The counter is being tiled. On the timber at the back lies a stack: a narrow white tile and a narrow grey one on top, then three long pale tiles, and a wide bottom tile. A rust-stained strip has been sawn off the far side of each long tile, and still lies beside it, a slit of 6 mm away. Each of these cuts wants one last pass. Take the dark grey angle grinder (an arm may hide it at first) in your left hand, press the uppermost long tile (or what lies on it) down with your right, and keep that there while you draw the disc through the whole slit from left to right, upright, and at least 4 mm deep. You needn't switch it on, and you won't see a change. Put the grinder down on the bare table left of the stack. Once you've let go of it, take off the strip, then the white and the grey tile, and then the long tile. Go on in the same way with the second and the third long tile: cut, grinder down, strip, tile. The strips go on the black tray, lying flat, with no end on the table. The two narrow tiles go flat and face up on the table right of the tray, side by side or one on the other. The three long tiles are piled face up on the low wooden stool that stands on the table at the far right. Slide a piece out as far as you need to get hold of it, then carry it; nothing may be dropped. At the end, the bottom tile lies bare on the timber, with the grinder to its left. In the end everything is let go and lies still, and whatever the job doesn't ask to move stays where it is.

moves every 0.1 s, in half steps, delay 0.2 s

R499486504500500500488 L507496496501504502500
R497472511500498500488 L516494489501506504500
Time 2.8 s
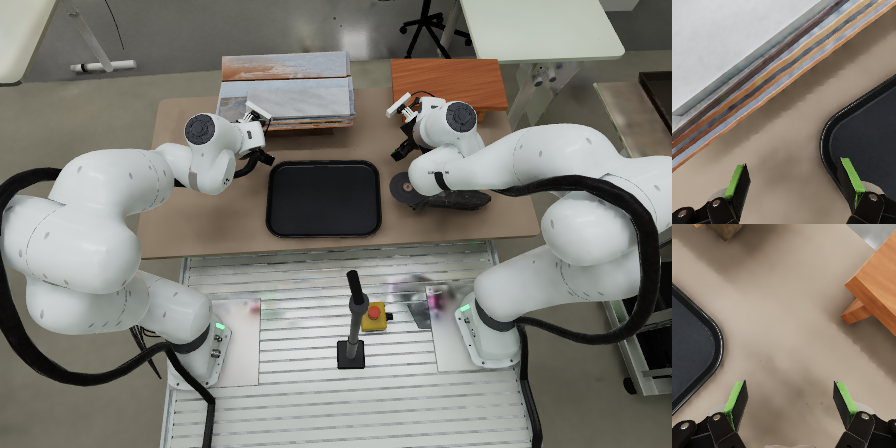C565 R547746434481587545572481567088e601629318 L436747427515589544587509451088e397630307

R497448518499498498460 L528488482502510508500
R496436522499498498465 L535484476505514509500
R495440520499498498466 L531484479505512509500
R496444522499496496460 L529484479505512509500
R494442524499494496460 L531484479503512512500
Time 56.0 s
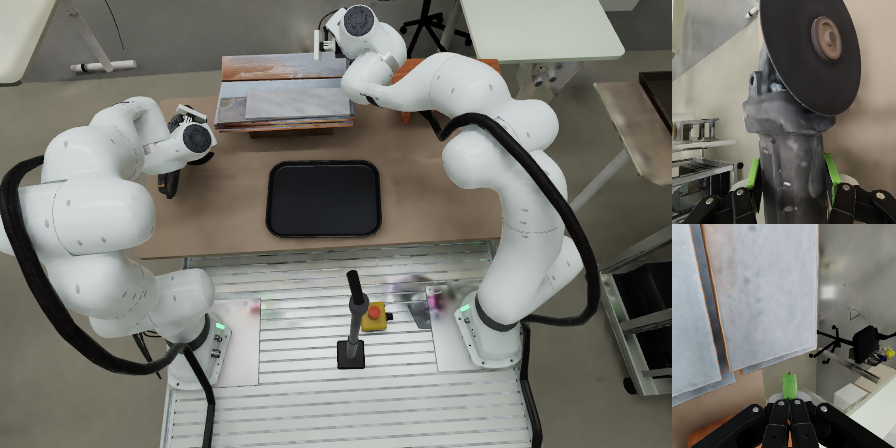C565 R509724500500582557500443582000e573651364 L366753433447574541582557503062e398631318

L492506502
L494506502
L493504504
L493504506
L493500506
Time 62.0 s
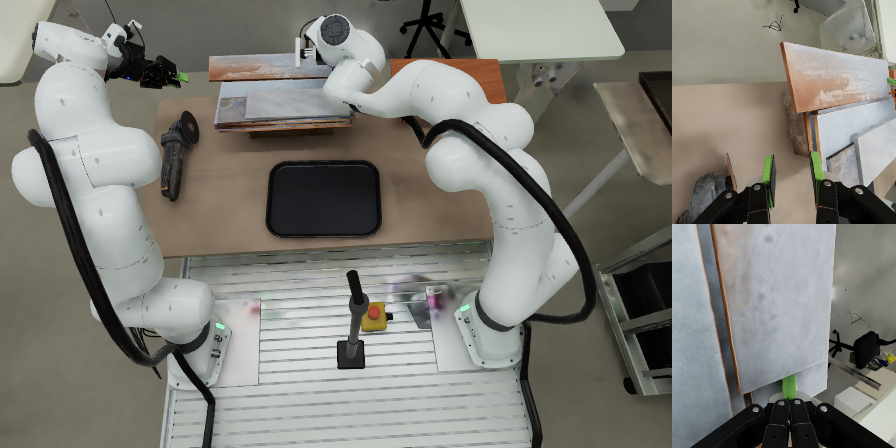C565 R495729500500582557499443582000e566658368 L381719474568568530572431495036e389644350

R491504498 L507520540495502462500e470568569
R491504498 L507524538495502462500e468572563
R498496499 L510528535495504462500
R504488501 L504528534495504462500
R511476501 L503524532496502464500
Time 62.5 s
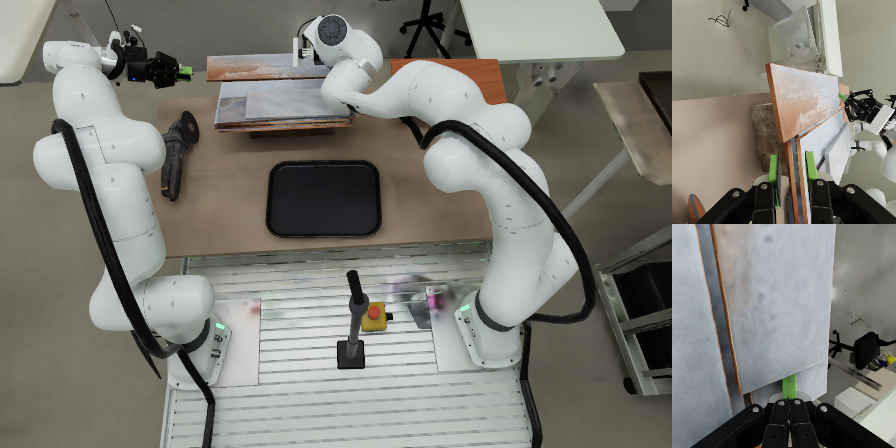C565 R494729499500582558499442582000e565659368 L384722482586543526546411496029e382658365

R515468500 L504522530495502468500
R516472499 L505518524495502476500
R512486499 L501514518497502482500
R509492502 L500510515498500484500
R509492502 L502514514498500484500
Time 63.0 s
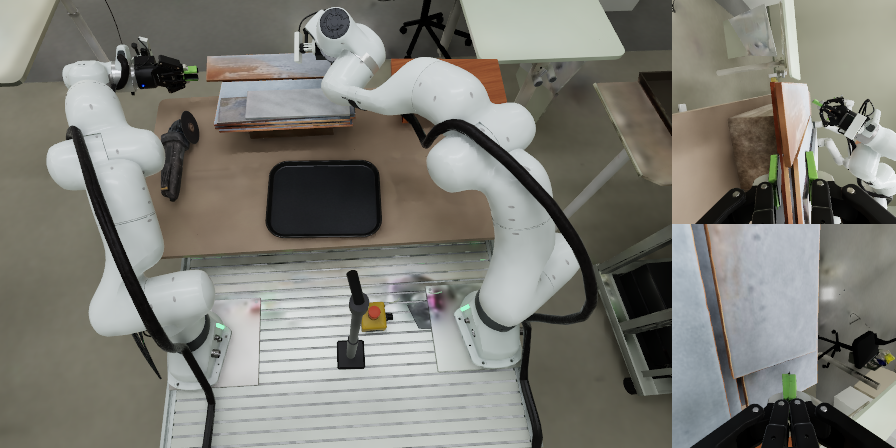C565 R495725499499582557500443582000e567658367 L386727490596515522516401498029e372677376

R508492500 L502516514498500486500
R508492500 L499512513499502488500
R506494500 L499510511497500488500
R506494500 L498510509497500488500
R506496500 L497510505498500494500
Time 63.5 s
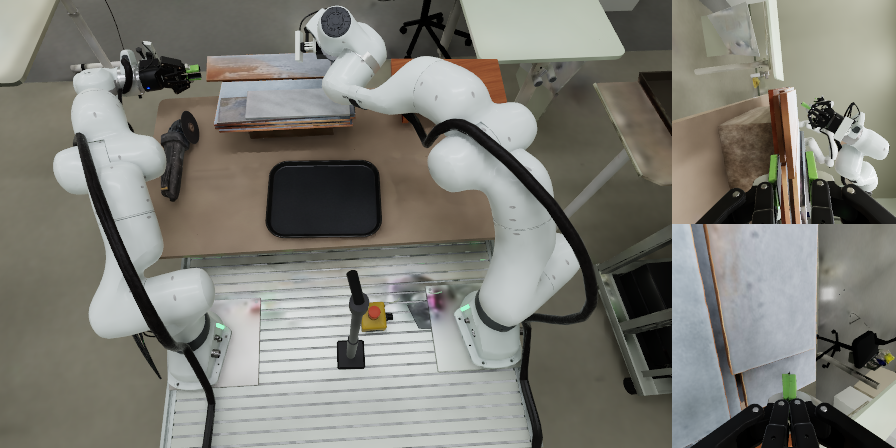C565 R496724499499582557500443582000e567657367 L387729493598504520504400499029e369686378

R506496500 L499506502
R504496501 L496504501
L498508499
L498510499
L498508499
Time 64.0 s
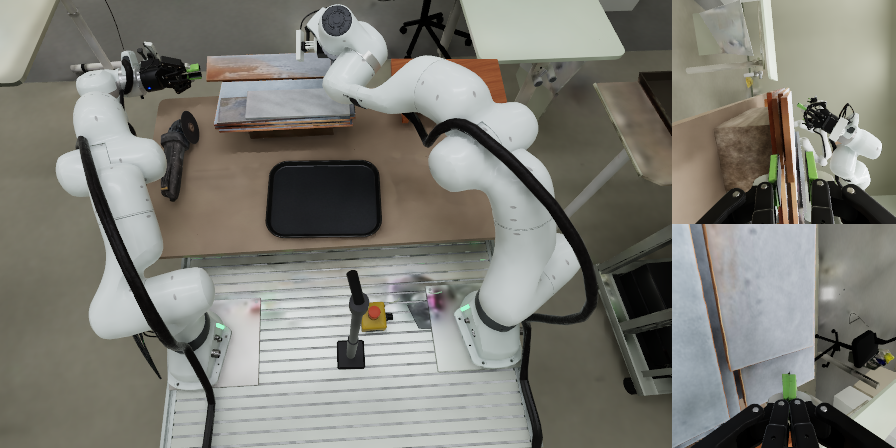C565 R497723500499582557500443582000e567657367 L387729494598501520501400499029e367689379

L498506501
hold
hold
hold
hold
